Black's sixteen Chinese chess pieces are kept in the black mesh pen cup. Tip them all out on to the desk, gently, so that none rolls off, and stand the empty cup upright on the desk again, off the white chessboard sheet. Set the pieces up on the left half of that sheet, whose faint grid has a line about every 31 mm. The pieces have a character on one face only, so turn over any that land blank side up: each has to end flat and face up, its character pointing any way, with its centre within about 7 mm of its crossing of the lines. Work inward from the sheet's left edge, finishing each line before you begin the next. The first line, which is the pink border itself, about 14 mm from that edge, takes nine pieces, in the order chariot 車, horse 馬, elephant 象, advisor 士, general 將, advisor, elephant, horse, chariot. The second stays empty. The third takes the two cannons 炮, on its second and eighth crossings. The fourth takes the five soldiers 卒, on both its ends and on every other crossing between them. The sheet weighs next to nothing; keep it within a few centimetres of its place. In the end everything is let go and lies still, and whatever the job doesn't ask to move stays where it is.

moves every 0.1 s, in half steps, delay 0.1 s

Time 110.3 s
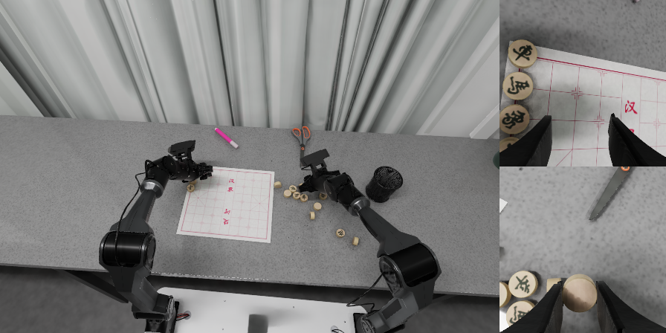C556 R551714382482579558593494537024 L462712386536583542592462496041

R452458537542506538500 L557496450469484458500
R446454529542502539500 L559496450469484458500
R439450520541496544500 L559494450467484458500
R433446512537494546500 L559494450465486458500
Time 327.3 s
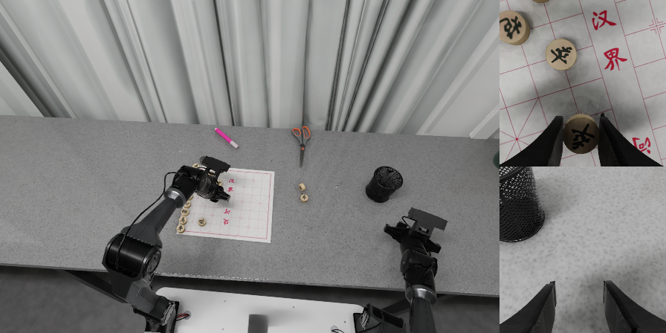C556 R620709337533564570590500457036 L471722370514595528590499457025

L502516504
L502500506
L502498504
hold
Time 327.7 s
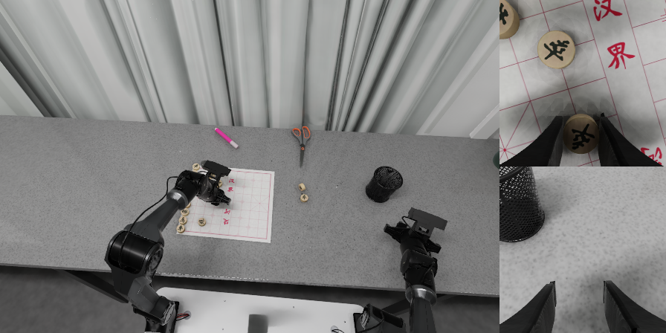C556 R620709337533564570590500457036 L471725370514595528590499457025

hold
L500500502502500500514
L500500502502500500512
L500500500500500500507
hold
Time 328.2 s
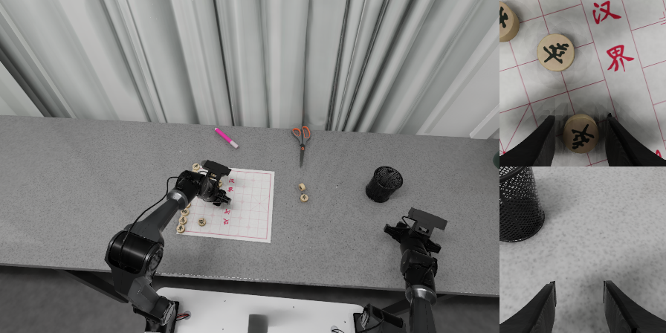C556 R620709337533564570590500457036 L472725370514595529590499456036

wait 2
L498466500
L498432498
L498438498
L496458496
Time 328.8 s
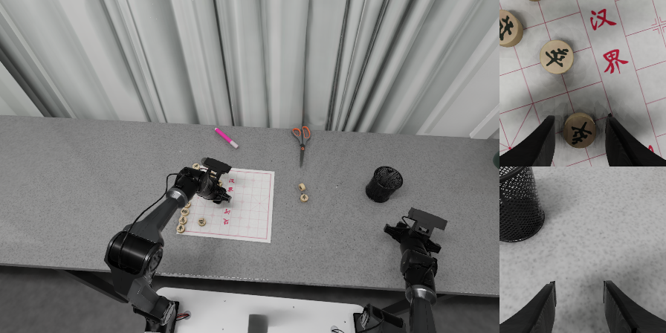C556 R620709337533564570590500457036 L472721370515595528590499456036

L494480496
L494488496
L496488498
L496488500
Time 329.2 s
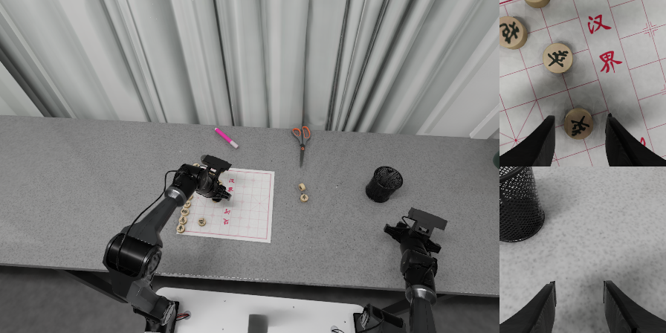C556 R620709337533564570590500457036 L472719370515595528590499456036

L496490500
L496492500
L496496500
hold
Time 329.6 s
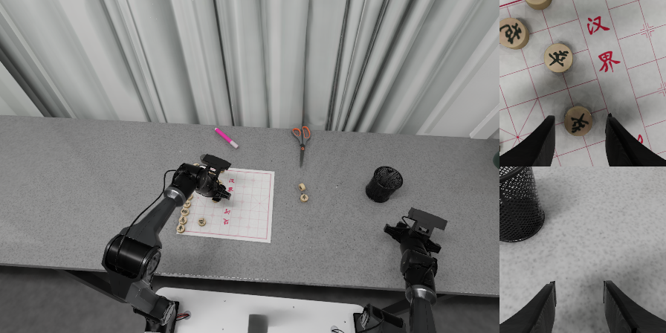C556 R620709337533564570590500457036 L472717370515595528590499456036

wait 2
L513500509504500500500
L548498527510504499500
L603494548522508499500
L668494562532514494500
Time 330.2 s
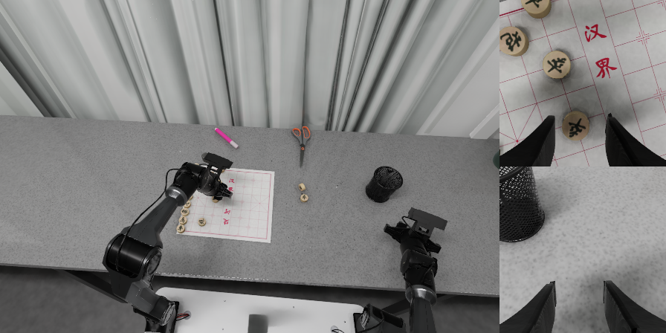C556 R620709337533564570590500457036 L475716372515594531590501455036

L724494557539520486500
L762488532543524475500
L782482497540528468500
L772476465536530464500
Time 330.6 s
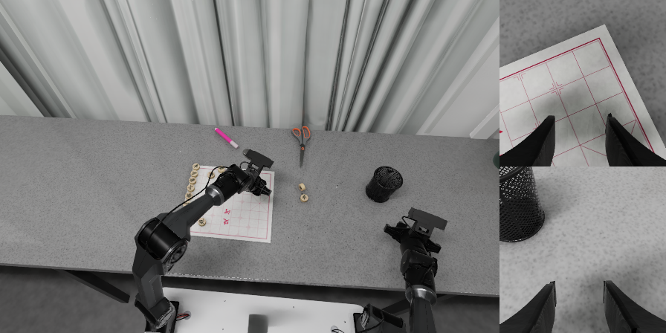C556 R620709337533564570590500457036 L512717378525586545584504446036

L731472448528528464500
L660470454522522473500
L585468477515514481500
L538468496511508487500
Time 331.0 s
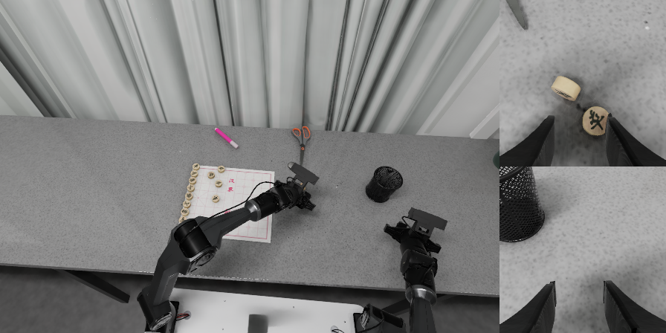C556 R620709337533564570590500457036 L546718370542576549577500436036

L518466505511504489500
L514466507509504489500
L513468509509504491500
L512468507509504491500
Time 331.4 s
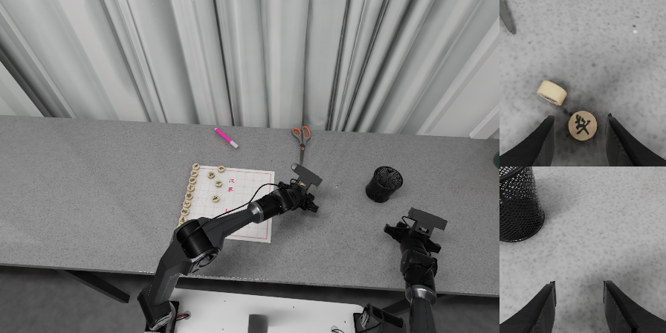C556 R620709337533564570590500457036 L547718370543575550576499435036

L510472505508504494500
L506478504506502496500
L502484504
L500488502
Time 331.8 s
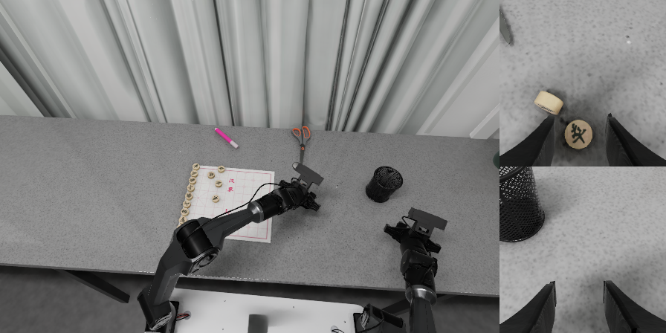C556 R620709337533564570590500457036 L549716370546573551575499434036

L500490500
L500492500
L500496500
hold
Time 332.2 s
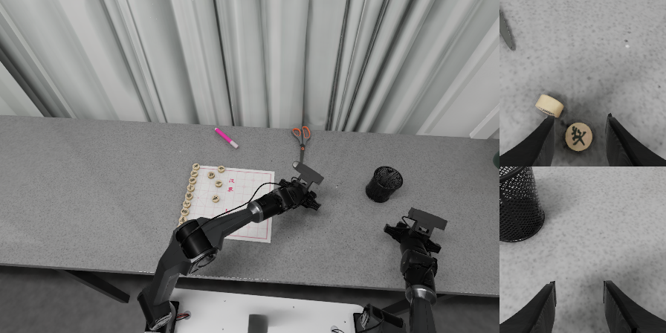C556 R620709337533564570590500457036 L549714371546572552575499434036

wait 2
L500522502
L502564504
L502586502
L500576500
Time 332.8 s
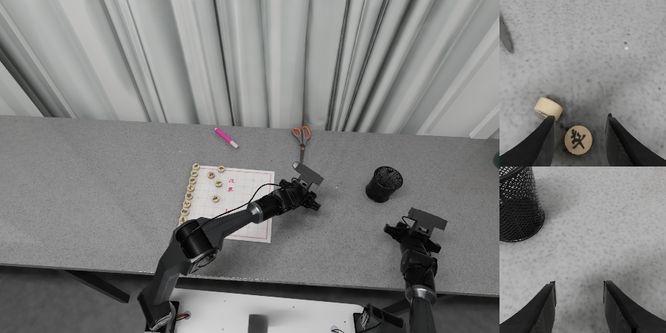C556 R620709337533564570590500457036 L550717371548570553575499434036

L500552498
L498528498
L498522498
L498522498
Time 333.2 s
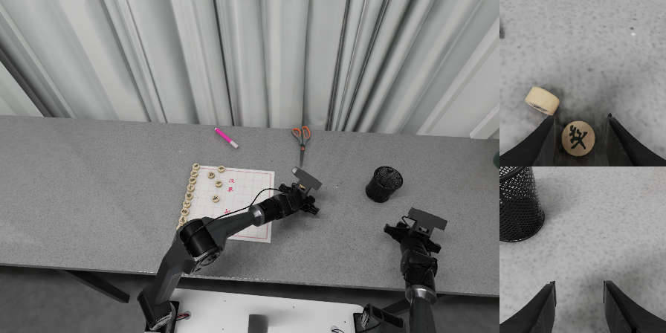C556 R620709337533564570590500457036 L550722371548570553575499433036

L496522498
L496520498
L498516498
L498510498
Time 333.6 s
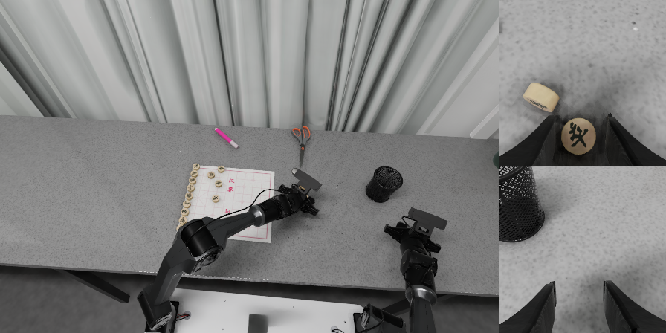C556 R620709337533564570590500457036 L550724371547571552575499434036

hold
hold
hold
hold
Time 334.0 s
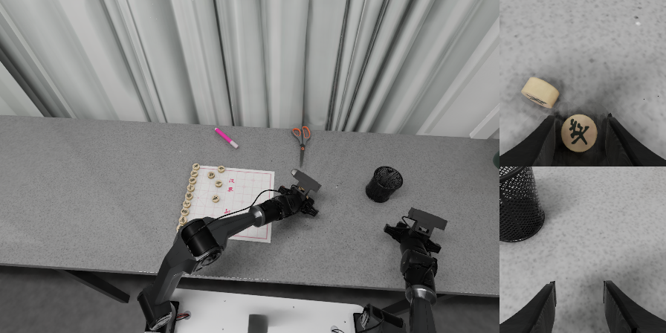C556 R620709337533564570590500457036 L549725371547572552575499434036

L500498500500500500482
L500498500500500500482
L500498500500500500492
L500498500500500500495
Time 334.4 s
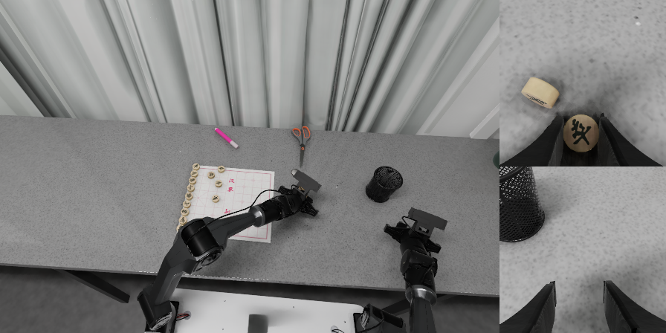C556 R620709337533564570590500457036 L549725371547572552575499434025

L500498500500500500495
L500498500500500500495
L500476500500500500505
L500454500
L498434500
L496420498
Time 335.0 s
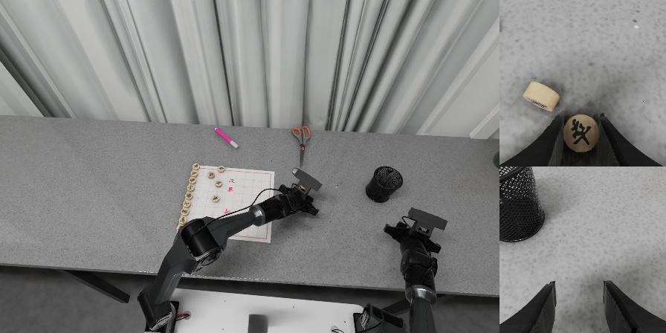C556 R620709337533564570590500457036 L550723371546572552575500434025

L496438498
L498464496
L498482498
L498488498
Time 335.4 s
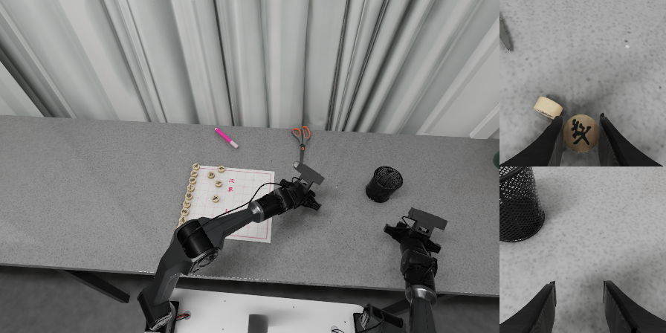C556 R620709337533564570590500457036 L550715371546572552575499434025

L498488498
L500486498
L500488498
L500490500
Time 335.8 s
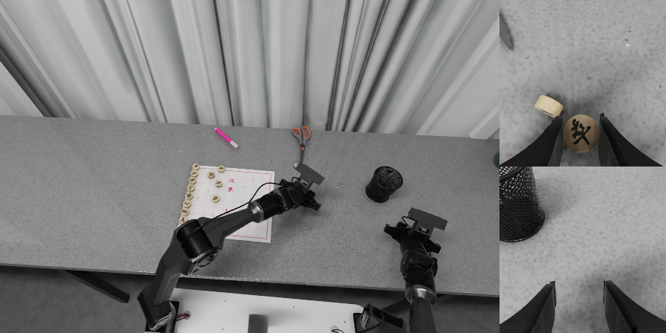C556 R620709337533564570590500457036 L549715371546572551575499434025

L500494500
hold
hold
hold
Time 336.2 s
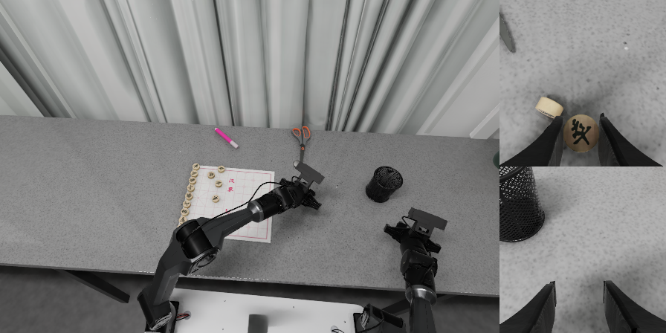C556 R620709337533564570590500457036 L549714371546572552575499434025

L492500502
L470496508500498502500
L437494512498496502500
L401494518496492504500
L373494516494490504500
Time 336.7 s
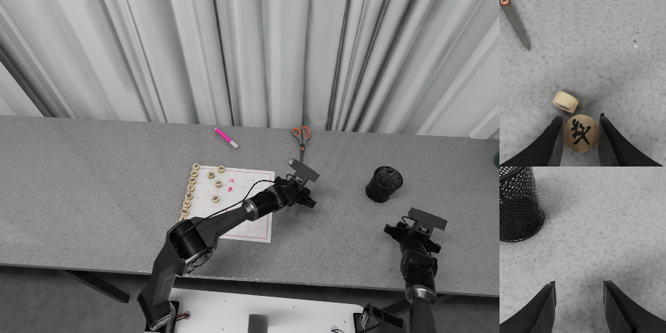C556 R620709337533564570590500457036 L543712372545573552576500435025

L352496509494488504500
L338500498494488504500
L329510484494486504500
L330520470494484504500
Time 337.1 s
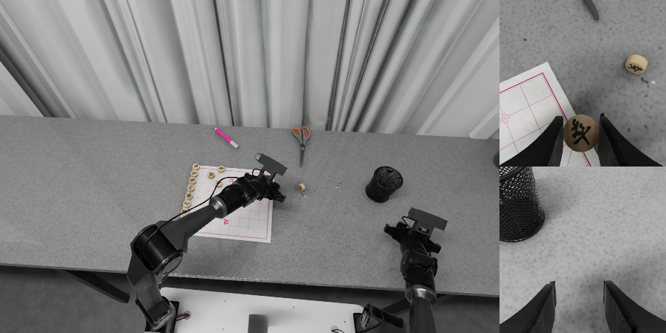C556 R620709337533564570590500457036 L516708373538576553581500441025

L337530458494484504500
L349540449494484502500
L366550442492484502500
L388556443492486502500
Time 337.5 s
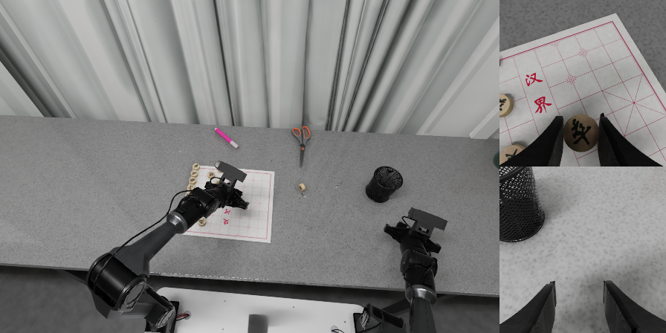C556 R620709337533564570590500457036 L487708365532577556586501449025

L411556447492488500500
L435554460492490500500
L462546474492492500500
L483540491492496500500
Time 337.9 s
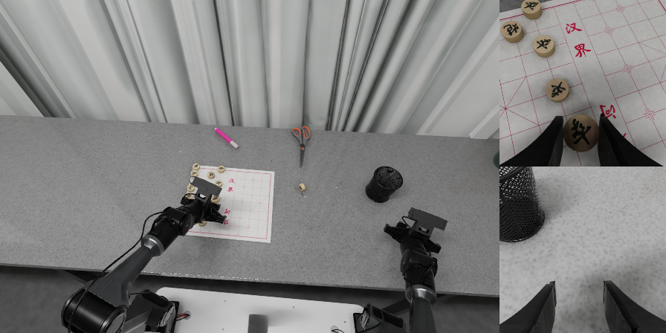C556 R620709337533564570590500457036 L472712356529577557589501455025

L496534500492496500500
L502534504492498500500
L504534504492498500500
L502534504490498501500
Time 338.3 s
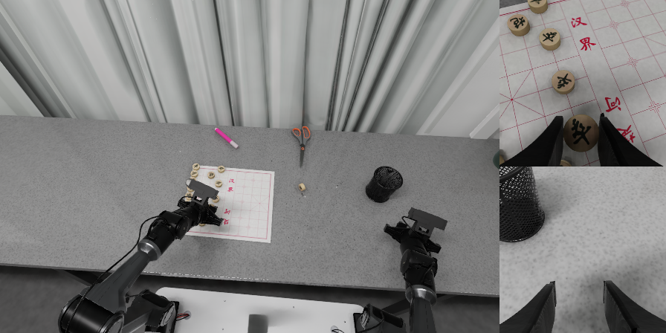C556 R620709337533564570590500457036 L470712355528576558589501455025

L502534504490498501500
L502532502490498501500
L502524502494498502500
L500514500
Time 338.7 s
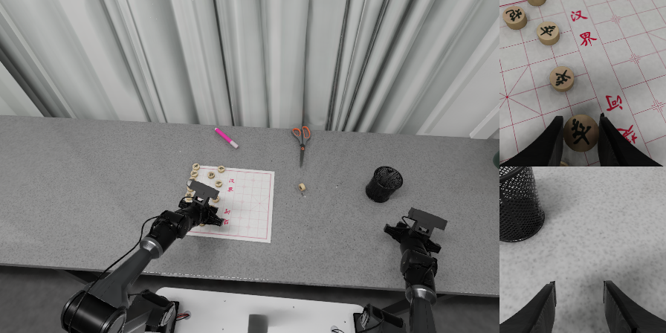C556 R620709337533564570590500457036 L470715355528578556590500456025

L500506500
hold
hold
hold
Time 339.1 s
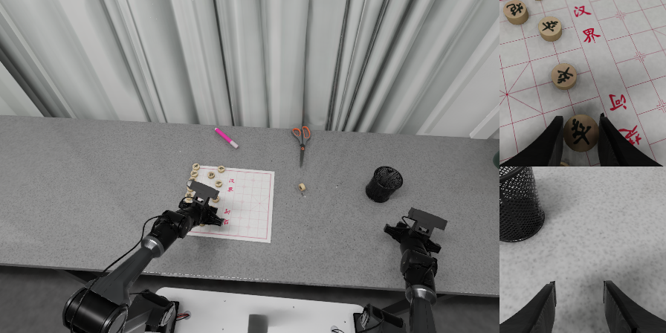C556 R620709337533564570590500457036 L470716355527578556590500457025

hold
hold
hold
hold
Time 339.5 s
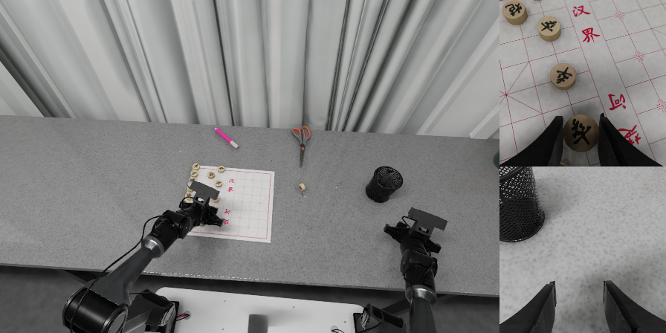C556 R620709337533564570590500457036 L470716355527578556590500457025

L500518500
L500548500
L500560498
L502540500
L504514500
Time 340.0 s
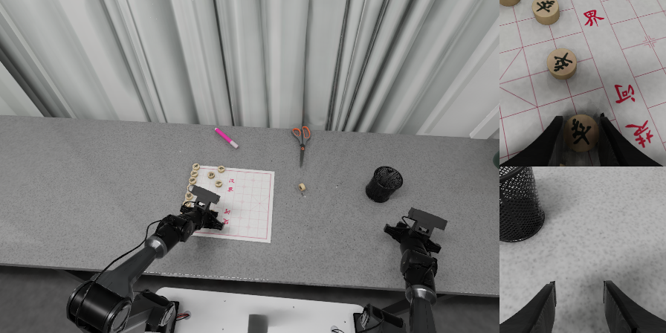C556 R620709337533564570590500457036 L470724355526579555590501457025

L504498502
hold
hold
hold
L500500500500498498514
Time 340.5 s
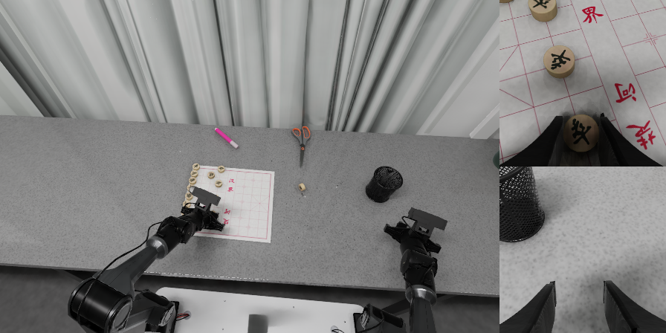C556 R620709337533564570590500457036 L470724355527579556590501456025

L500500500500498498513
L500500500500498498507
hold
hold
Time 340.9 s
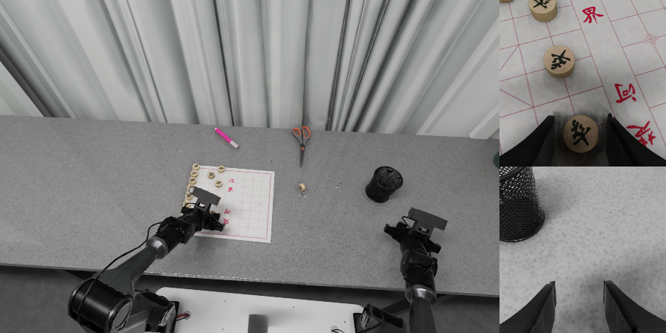C556 R620709337533564570590500457036 L470724355527578556590500457036

hold
L500466500
L498430500
L498436500
L496460498
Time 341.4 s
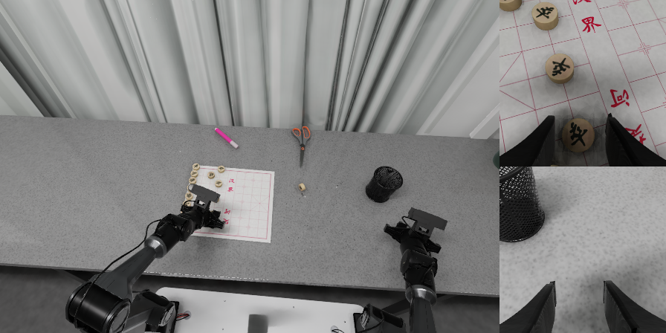C556 R620709337533564570590500457036 L471719355527578556591499458036

L494486496
L496492498
L496490500
L496490500
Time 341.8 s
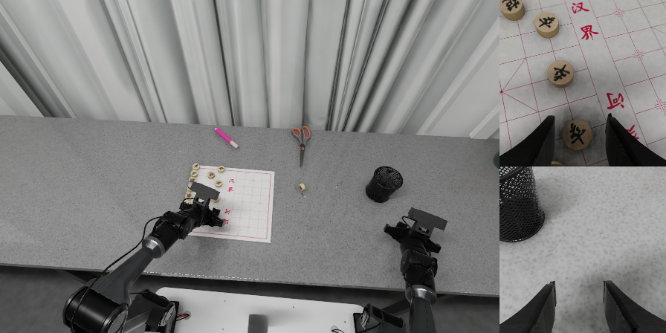C556 R620709337533564570590500457036 L470717355527579556591499458036

L496492500
L498494500
hold
hold
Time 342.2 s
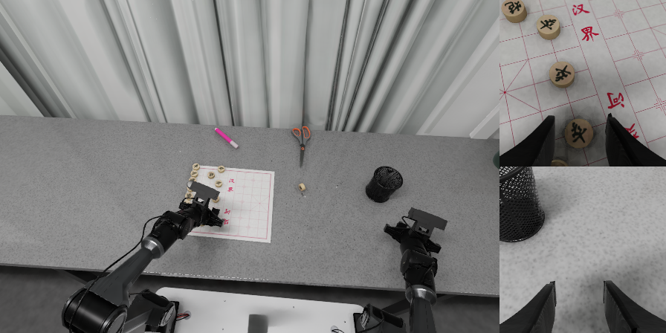C556 R620709337533564570590500457036 L470716355527579556590500457036

hold
hold
L506498506500502500500
L525490519502508500500
L554480537504518500500
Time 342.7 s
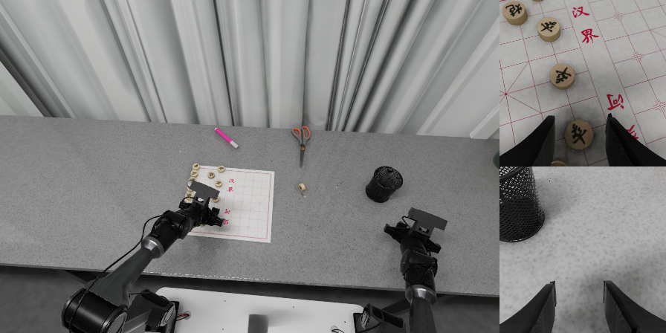C556 R620709337533564570590500457036 L471715356527578556590500457036

L589478553506528498500
L620476565508536498500
L647476571512542495500
L667474574516546495500
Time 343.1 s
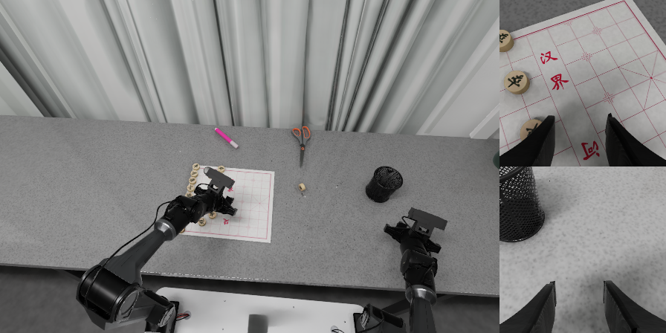C556 R620709337533564570590500457036 L485711365536576554582501443036

L683478571520548493500
L690482561521546491500
L689486549523544489500
L680490533523540489500
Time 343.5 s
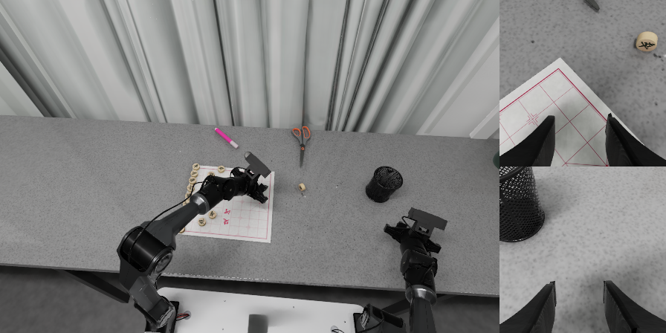C556 R620709337533564570590500457036 L515711377552571548564505423036

L664490520523536487500
L641486509521530487500
L610480503517524487500
L574470500513514487500
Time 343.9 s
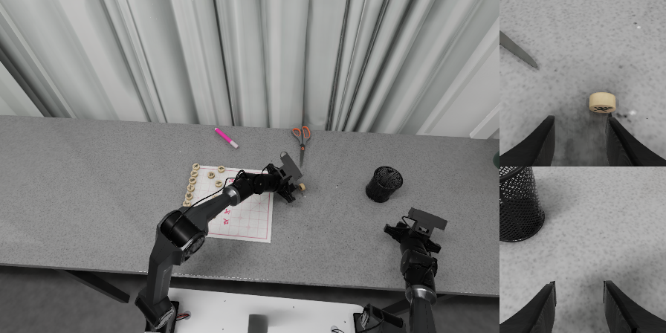C556 R620709337533564570590500457036 L541717381563566541546511412036

L538460498509506487500
L518452497507502490500
L508448498505500490500
L508448498505498490500
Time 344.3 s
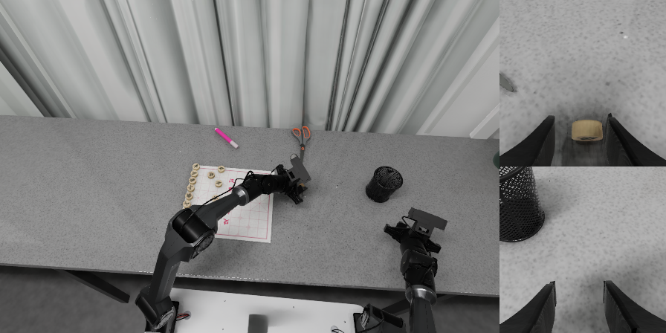C556 R620709337533564570590500457036 L547719381566565539541513410036

L506452496505498490500
L506454496505498490500
L504456496506500492500
L502464496504500492500
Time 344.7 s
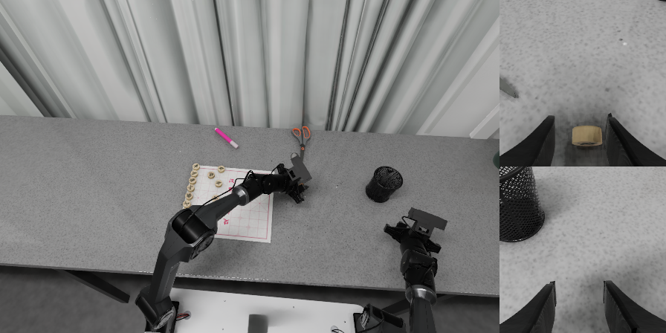C556 R620709337533564570590500457036 L548716381567563540542513410036

L500478498
L500492498
hold
L500504500
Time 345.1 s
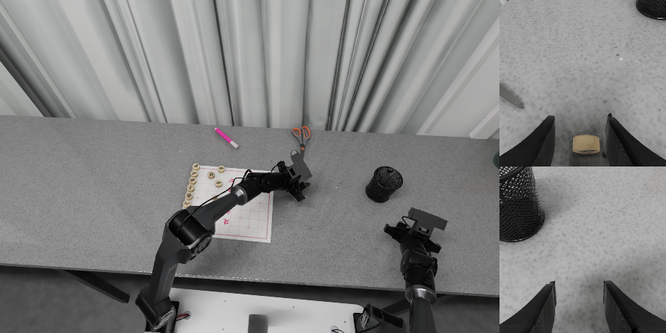C556 R620709337533564570590500457036 L548712381569560541542513410036

L500504500
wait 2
L500510500
L502526500
L504546500
